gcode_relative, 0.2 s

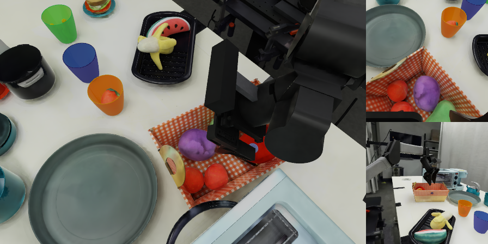R 507 135 129, 40 -52 -75, -77 -64 4, 73. Camera 698 233 556, -31 -34 -89, -75 66 1

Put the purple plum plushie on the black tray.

G91 G1 X4.5 Y-4.0 Z-10.7 A0.1 B-0.2 C-0.1 S73.6
